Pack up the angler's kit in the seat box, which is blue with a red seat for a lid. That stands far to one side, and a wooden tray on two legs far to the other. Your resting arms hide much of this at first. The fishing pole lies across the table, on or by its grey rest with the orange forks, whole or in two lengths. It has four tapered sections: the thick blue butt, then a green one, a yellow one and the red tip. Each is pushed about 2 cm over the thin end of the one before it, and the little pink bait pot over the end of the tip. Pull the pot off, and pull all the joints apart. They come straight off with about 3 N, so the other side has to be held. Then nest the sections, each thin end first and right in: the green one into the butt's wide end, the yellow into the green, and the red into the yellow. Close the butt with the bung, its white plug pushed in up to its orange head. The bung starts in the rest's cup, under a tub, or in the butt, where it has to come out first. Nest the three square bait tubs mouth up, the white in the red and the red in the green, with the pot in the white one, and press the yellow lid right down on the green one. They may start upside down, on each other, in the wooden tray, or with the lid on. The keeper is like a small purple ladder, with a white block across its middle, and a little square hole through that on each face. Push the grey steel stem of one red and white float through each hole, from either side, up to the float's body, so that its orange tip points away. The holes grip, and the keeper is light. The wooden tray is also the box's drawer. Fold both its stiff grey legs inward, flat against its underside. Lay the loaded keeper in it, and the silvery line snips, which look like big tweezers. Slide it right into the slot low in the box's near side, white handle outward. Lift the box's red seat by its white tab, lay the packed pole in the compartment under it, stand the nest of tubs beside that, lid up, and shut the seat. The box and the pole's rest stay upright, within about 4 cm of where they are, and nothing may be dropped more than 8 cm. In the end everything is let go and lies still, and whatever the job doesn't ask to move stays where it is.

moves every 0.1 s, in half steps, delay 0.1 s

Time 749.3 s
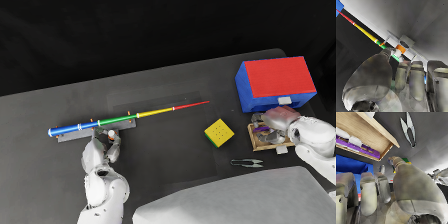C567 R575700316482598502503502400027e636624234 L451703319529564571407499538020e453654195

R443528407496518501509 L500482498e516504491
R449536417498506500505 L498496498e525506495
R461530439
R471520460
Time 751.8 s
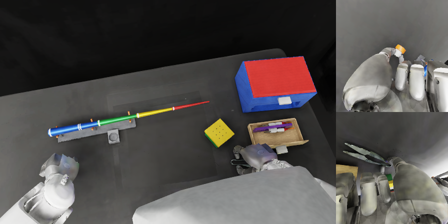C567 R562716296482598502494501400021e631635224 L417709285453588502504500600020e405615200

L499522504
L500512500500500500520e499494516
Re496506491 L500504498500500500520e497490514
Re495506493 L498500500500500500515
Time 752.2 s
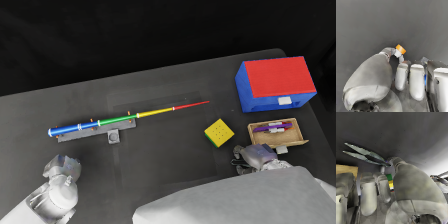C567 R562716296482598502494501400021e631635223 L416713286451587502506500600026e406615204

hold
hold
hold
hold
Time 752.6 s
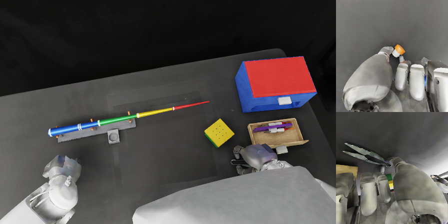C567 R562716296482598502494501400021e631635223 L416713285451587502506500600034e406614205

hold
hold
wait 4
R502478502 L500482500
R502454502 L500464500
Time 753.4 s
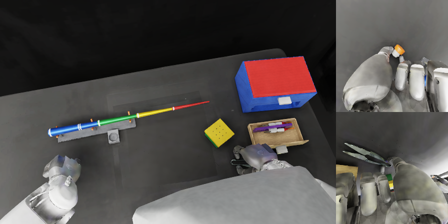C567 R562715296482598502494501400021e632634223 L416712286451587503506500600034e405614204

R512424511499498504490 L498460500
R523404517498496510490 L498462500e487464504
R538396526499492514490 L498478500e490470510
R547394532500492518490 L497488506
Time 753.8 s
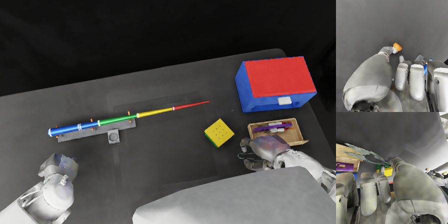C567 R566697299476597500496499400021e638623225 L416705285451587502506501600034e403609204

R568432548501488527490
R588472560499482535490
R586520558498484532490
R574556551499488528490
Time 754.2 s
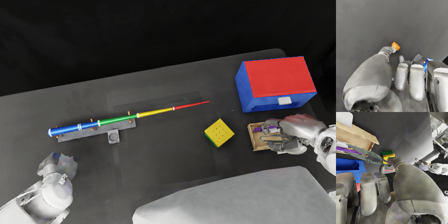C567 R582687310456590496507499400021e644604231 L416704286451587503506500600034e403607204

R539550540501494525490 Le497488514
R522536531503496515490 Le497486516
R507518516501498506490 L499496506
R498500508
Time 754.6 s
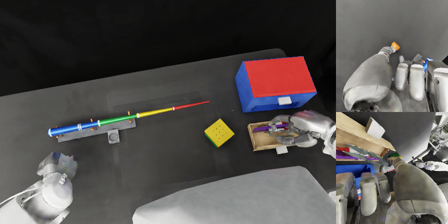C567 R591697317444582493512500401021e638622229 L416704286451587503505500600034e402606206

hold
hold
hold
hold
